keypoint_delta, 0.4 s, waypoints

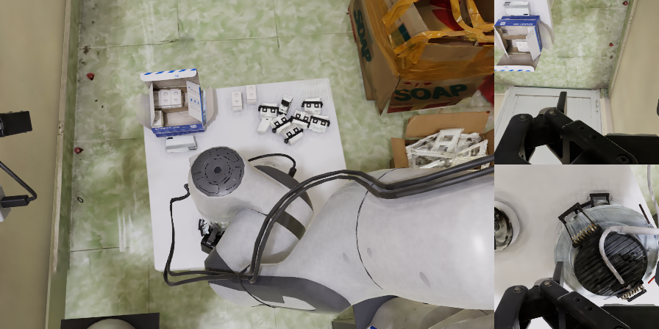R -40 875 163, -1 100 -1, -44 -1 -90, 88. L -357 569 247, -3 88 48, -100 1 -9, 88. Camera 952, 0 95 31, 100 0 0

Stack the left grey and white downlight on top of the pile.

R499406499502498501503500501
